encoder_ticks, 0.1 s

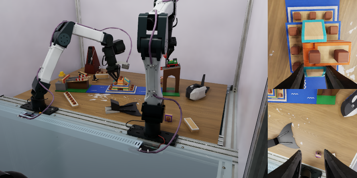R joints 7 78 93 -88 -5 -13, 255 -257 263, 27 12 -95, 35 -94 -2, 35. L joints -29 121 101 -60 9 42, 380 59 76, 8 -24 -97, -95 -31 0, 31. Camera -722 -550 503, 85 38 -37, 41 -91 0
2127,2941,3111,1044,1986,1900,35,1715,3419,3199,1370,2155,2522,31

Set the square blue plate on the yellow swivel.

2127,2941,3111,1044,1986,1900,35,1709,3404,3174,1389,2144,2460,19
